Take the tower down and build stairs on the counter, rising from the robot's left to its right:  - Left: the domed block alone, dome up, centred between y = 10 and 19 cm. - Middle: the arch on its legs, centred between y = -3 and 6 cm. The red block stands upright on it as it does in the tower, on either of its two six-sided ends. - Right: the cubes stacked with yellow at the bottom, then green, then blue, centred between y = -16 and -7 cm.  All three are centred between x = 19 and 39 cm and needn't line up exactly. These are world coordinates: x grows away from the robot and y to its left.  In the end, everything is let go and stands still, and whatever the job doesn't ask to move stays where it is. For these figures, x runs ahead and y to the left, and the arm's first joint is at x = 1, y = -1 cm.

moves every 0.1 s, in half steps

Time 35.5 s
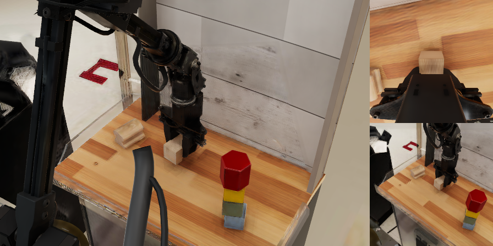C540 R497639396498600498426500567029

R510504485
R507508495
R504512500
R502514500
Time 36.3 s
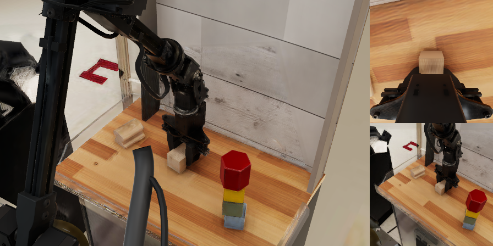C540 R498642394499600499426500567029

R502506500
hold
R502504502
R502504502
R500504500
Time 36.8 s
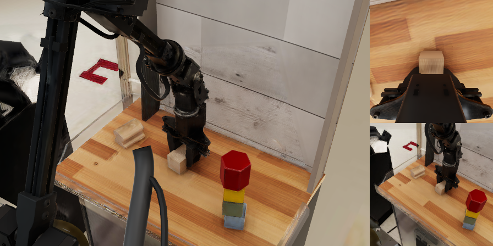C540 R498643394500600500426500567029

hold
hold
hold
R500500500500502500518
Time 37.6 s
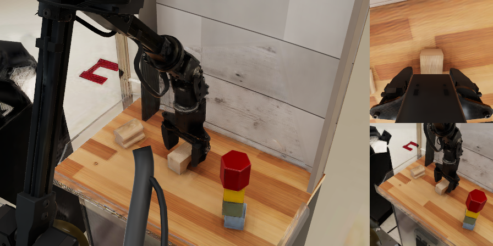C540 R498638394499600499426500567055

R507396493
R514392481502506498500
R521394470502508498500
R531408451502508498500
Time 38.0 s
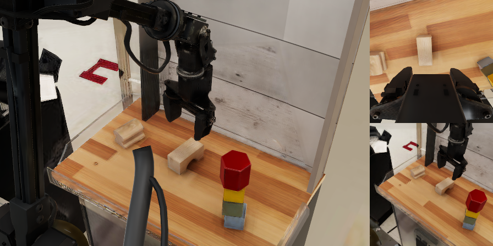C540 R500619389498600500429499570055

R540418438502508498500
R541442430500506498500
R537464431500506498500
R532474439500506500500
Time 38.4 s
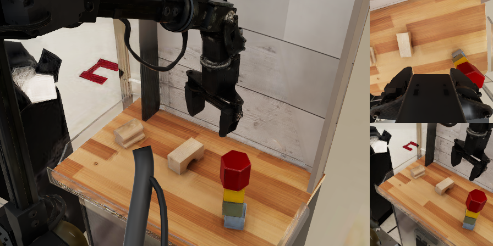C540 R509609378500600502431498572055

R526486444498506502500
R521494454498506500500
R514498461
R511498469
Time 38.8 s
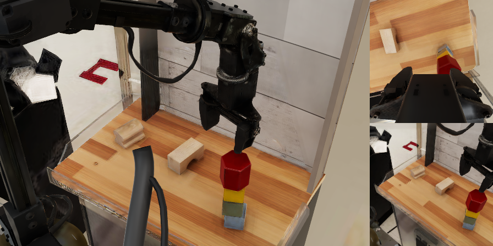C540 R513609370499600501433498574055

R510496479
R508500483500504500500
R506504484
R504504484
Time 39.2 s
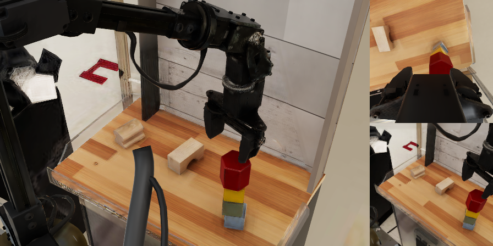C540 R514609366498600501434498575055

R505502486
R507504487500502500500
R505506488
R503502492
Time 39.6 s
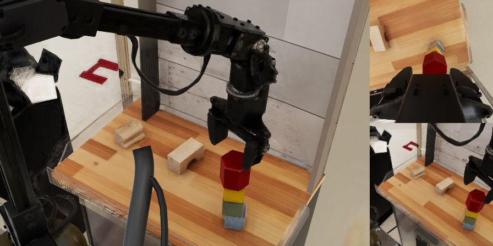C540 R515610364498600501435498576055

hold
hold
hold
R500516498
R502536496
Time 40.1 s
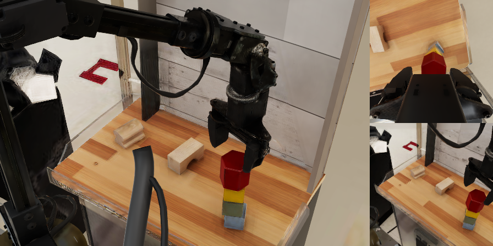C540 R515612364500600501435499576055

R502542496
R500544496
R500526498
R500512498498500502471
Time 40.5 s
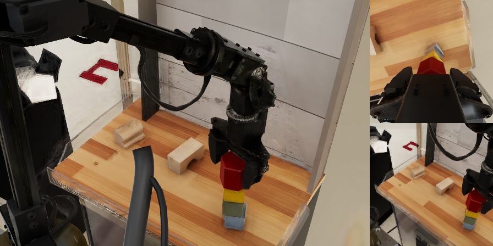C540 R516618363499600501435499576049

R500506498498500500471
R500504500500500500484
R500502502500500500490
R500476500500500500490
R500448500500500500490
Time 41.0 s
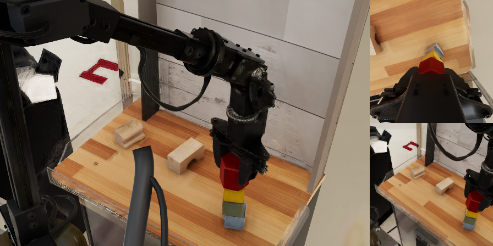C540 R515618363498600500435499576038

R502460502
R506478505
R500494500
R500494498
R500494498
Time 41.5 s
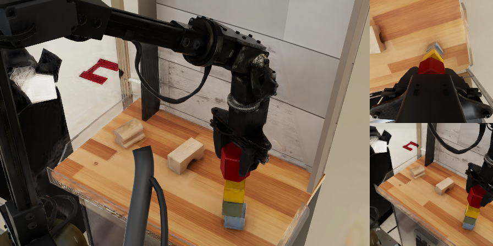C540 R515614363499600501435499576038

R500496500
hold
R500496500
hold
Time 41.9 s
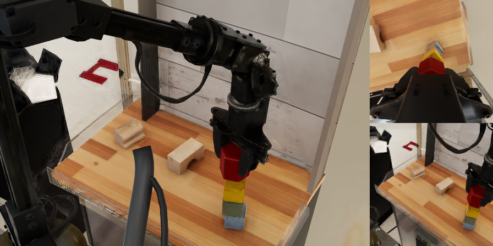C540 R515614363498600501435499576038

hold
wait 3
R492496515500494500490
R483494530500488500490
R473506550500484500490
